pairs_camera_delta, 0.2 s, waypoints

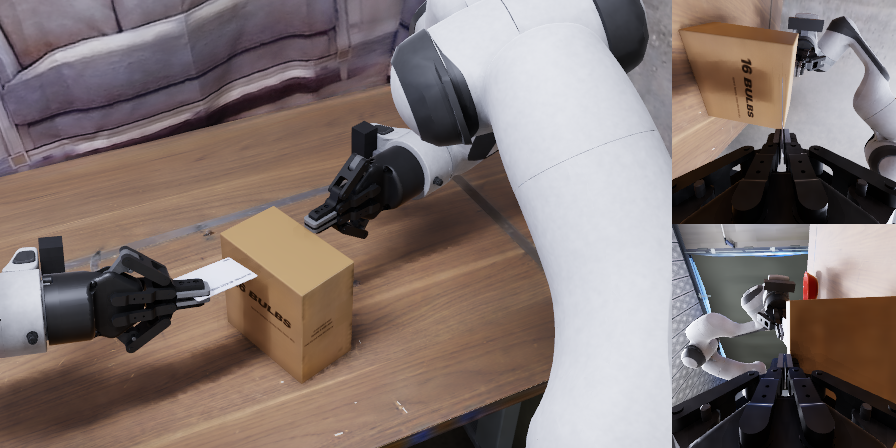R -20 -6 1042, -72 42 -54, 1 79 61, 1. L -161 77 930, 94 -9 32, 8 -88 -47, 3. Camera 806, 0 -78 -63

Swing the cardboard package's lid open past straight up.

R: position x=-6 y=+5 z=-3 rotation rx=+0.9 ry=+0.4 rz=+0.9 grip=-1 | L: position x=+7 y=+2 z=+0 rotation rx=-0.1 ry=-0.6 rz=+0.2 grip=-2
